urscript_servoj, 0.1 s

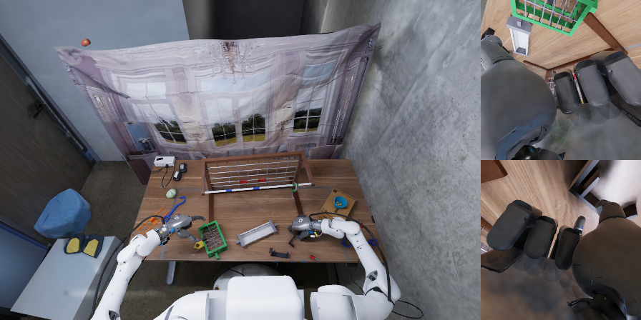R joints -51 -60 -18 -88 -50 54 14, 420 -242 37, 0 0 -100, -71 -70 0, 26, tips -49 -150 230, -48 -183 232, -17 -147 130, 6 -146 128, 25 -145 122. L joints 101 66 -30 -105 1 -35 -21, 378 280 208, -7 -41 -91, 99 -15 0, 94, tips -92 114 217, -97 227 213, -37 148 124, -17 150 124, 3 154 118. Camera -89 39 1346, 63 2 -77, 0 -100 -3
servoj([-0.8911, -1.0499, -0.3072, -1.5416, -0.8760, 0.9406, 0.2438]) # right
rq_move(186) # right
set_thumb([-0.049, -0.150, 0.230]) # right
set_index([-0.048, -0.183, 0.232]) # right
set_middle([-0.017, -0.147, 0.130]) # right
set_ring([0.006, -0.146, 0.128]) # right
set_little([0.025, -0.145, 0.122]) # right
servoj([1.7594, 1.1486, -0.5181, -1.8347, 0.0175, -0.6118, -0.3688]) # left
rq_move(0) # left
set_thumb([-0.092, 0.114, 0.217]) # left
set_index([-0.097, 0.227, 0.213]) # left
set_middle([-0.037, 0.148, 0.124]) # left
set_ring([-0.017, 0.150, 0.124]) # left
set_little([0.003, 0.154, 0.118]) # left

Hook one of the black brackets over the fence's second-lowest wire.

servoj([-0.8667, -1.0157, -0.3383, -1.4815, -0.9585, 0.9610, 0.1730]) # right
rq_move(178) # right
